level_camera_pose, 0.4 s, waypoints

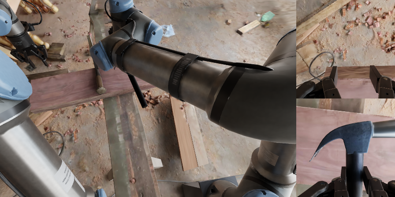R -66 578 469, 0 100 0, 92 0 40, 27. L -506 611 488, 5 99 -16, 96 0 28, 52. Camera 699, 6 89 46, 100 -6 0
R484644367500600500592500540027 L373653372505599484596500528052

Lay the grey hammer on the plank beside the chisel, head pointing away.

R485657371500600500592500539000
